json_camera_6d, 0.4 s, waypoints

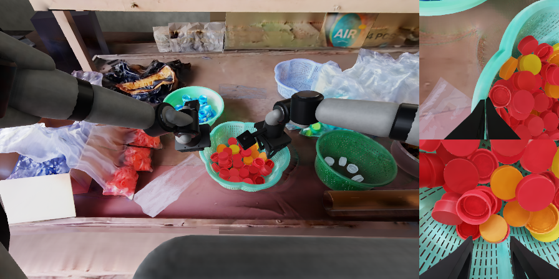R 182 39 665, 0 69 72, -39 -66 64, 37. L -20 15 649, 32 25 91, 95 -12 -30, 1. Base. Camera 564, 0 -69 -72
{"right": {"position": [0.182, 0.039, 0.665], "rotation": [-0.919, 0.285, -0.273, -0.395, -0.664, 0.636], "gripper": 0.037}, "left": {"position": [-0.020, 0.015, 0.649], "rotation": [-0.032, -0.961, 0.274, 0.946, -0.117, -0.303], "gripper": 0.001}, "base": [0.000, 0.000, 0.000]}

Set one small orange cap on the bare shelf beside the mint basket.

{"right": {"position": [0.181, 0.053, 0.679], "rotation": [-0.918, 0.285, -0.275, -0.396, -0.663, 0.635], "gripper": 0.039}, "left": {"position": [-0.020, 0.015, 0.650], "rotation": [-0.032, -0.961, 0.273, 0.946, -0.117, -0.303], "gripper": 0.000}, "base": [0.000, 0.000, 0.000]}
